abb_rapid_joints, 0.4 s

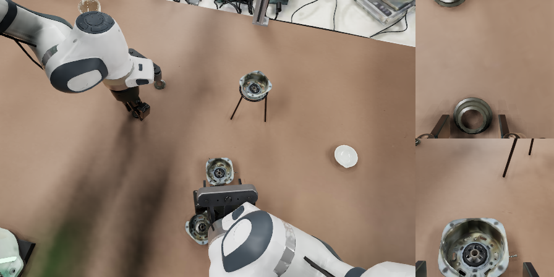R joints 75 29 -8 -124 -100 146 142, 322 5 57, 73 21 -65, 29 -96 2, 87. L joints 4 28 -26 -128 26 151 -18, 484 319 17, -3 0 -100, -40 -92 1, 49. Camera 147 1 757, 38 9 -92, 25 -97 0
T_ROB_R: MoveAbsJ [75.5,29.2,-8.3,-123.5,-100.3,145.7,142.2], vmax, fine, tool0;
T_ROB_R: g_MoveTo 87.3;
T_ROB_L: MoveAbsJ [4.5,28.4,-26.0,-128.5,25.7,150.6,-17.9], vmax, fine, tool0;
T_ROB_L: g_MoveTo 49.3;

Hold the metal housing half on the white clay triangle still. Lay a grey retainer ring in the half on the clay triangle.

T_ROB_R: MoveAbsJ [74.4,29.8,-8.2,-122.9,-102.2,147.6,143.0], vmax, fine, tool0;
T_ROB_R: g_MoveTo 87.8;
T_ROB_L: MoveAbsJ [3.4,29.0,-24.7,-128.5,27.6,152.6,-19.9], vmax, fine, tool0;
T_ROB_L: g_MoveTo 48.5;
